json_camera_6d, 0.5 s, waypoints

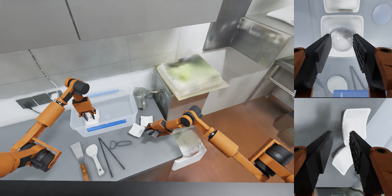R 8 203 850, -48 33 81, -73 -67 -16, 25. L -368 130 908, -3 62 78, 96 -20 20, 33. Base. Camera 846, 0 -69 -73
{"right": {"position": [0.008, 0.203, 0.850], "rotation": [-0.494, 0.667, -0.558, -0.727, -0.669, -0.155], "gripper": 0.025}, "left": {"position": [-0.368, 0.130, 0.908], "rotation": [-0.279, -0.759, 0.588, 0.960, -0.200, 0.197], "gripper": 0.033}, "base": [0.000, 0.000, 0.000]}

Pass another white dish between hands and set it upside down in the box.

{"right": {"position": [0.009, 0.202, 0.852], "rotation": [-0.489, 0.680, -0.547, -0.737, -0.657, -0.158], "gripper": 0.026}, "left": {"position": [-0.366, 0.157, 0.935], "rotation": [-0.283, -0.752, 0.595, 0.959, -0.207, 0.194], "gripper": 0.000}, "base": [0.000, 0.000, 0.000]}
